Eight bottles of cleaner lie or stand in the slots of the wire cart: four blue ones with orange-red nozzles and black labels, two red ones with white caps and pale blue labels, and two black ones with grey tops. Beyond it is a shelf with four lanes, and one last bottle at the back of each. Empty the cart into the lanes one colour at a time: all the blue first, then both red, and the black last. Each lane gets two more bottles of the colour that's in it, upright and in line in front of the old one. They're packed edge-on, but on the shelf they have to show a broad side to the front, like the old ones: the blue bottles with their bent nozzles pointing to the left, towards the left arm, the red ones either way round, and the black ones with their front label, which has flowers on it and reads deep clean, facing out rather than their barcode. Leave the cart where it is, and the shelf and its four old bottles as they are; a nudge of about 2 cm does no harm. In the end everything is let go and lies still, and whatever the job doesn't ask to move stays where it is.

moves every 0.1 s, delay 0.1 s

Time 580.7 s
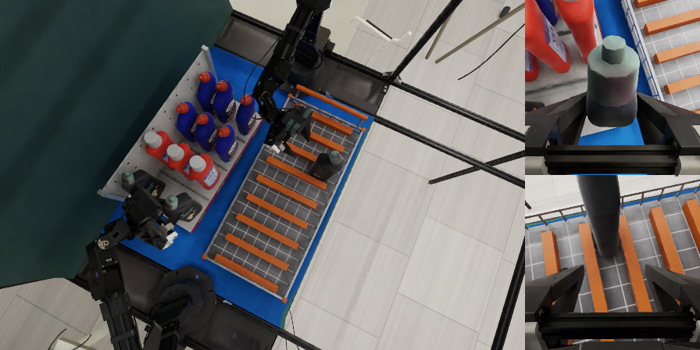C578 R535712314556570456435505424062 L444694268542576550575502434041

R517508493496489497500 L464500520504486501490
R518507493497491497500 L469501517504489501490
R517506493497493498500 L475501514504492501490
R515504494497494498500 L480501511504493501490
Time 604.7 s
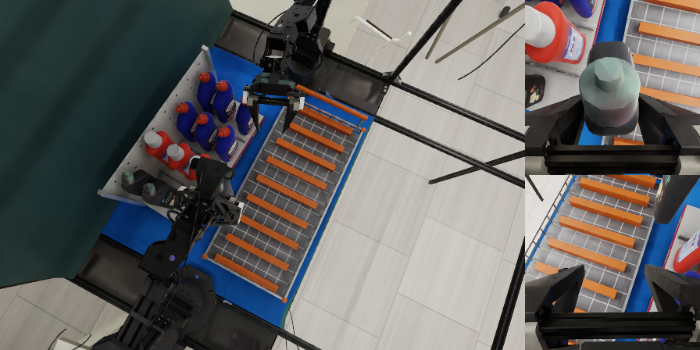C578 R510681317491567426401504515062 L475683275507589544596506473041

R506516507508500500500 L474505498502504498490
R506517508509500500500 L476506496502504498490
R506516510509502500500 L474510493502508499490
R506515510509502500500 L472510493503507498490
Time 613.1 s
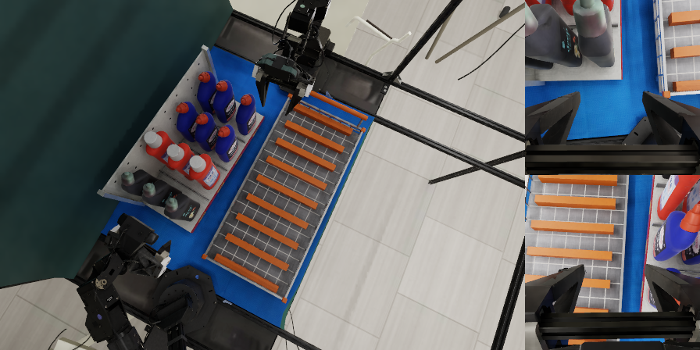C578 R512680332477578441409504542062 L437692250520585549586509449062

R501514498506497501500 L503500504499501497500
R501514499506497501500 L502500504499500497500
R501514499506497501500 L502500504499501497500
R500514499506497501500 L502500504499501497500
R501514499506497501500 L503500504499501497500
R500514499506497502500 L502500504499500497500
R500514499506497502500 L502500504499500497500
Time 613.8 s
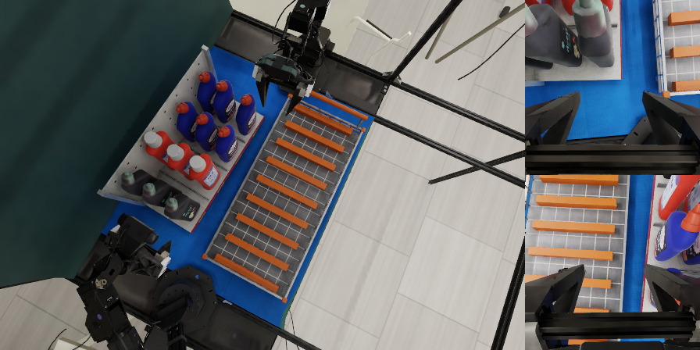C578 R513680332477578441409505542062 L437692250520585549586509449062

R500514499506498502500 L502500504499501497500
R500514499506497501500 L502500504499501497500
R501513499506497501500 L502500504499500497500
R501514499506497501500 L502500505499500497500
R500514499506497501500 L502500504499501497500
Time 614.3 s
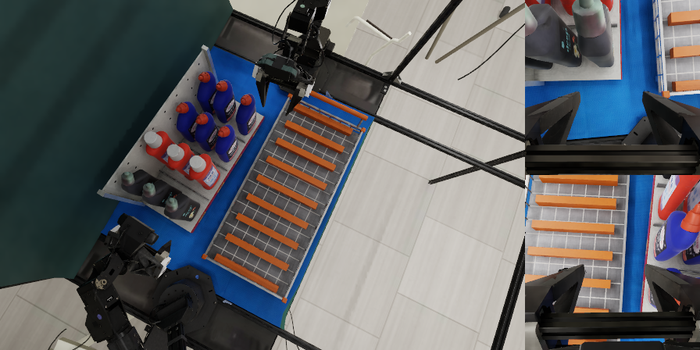C578 R513680332477578441409505542062 L437692250520585549586508449062

R500513499506497502500 L502500504499501497500
R500514499506497502500 L502500504499500497500
R500514499506498502500 L502500505499500497500
R500514499506498501500 L502500505499501497500
R501514499506497501500 L502500504499501497500
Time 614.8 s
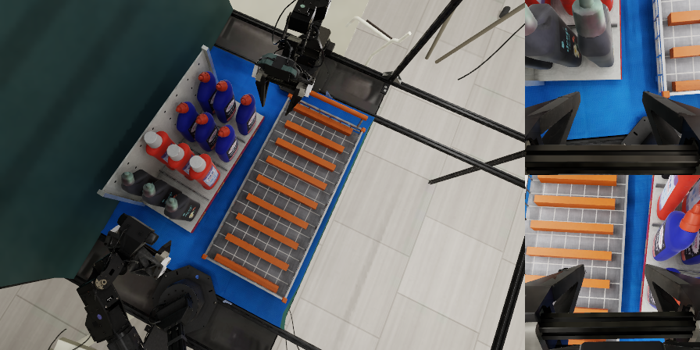C578 R512680332477578441409504542062 L437692250520585549586508449062

done
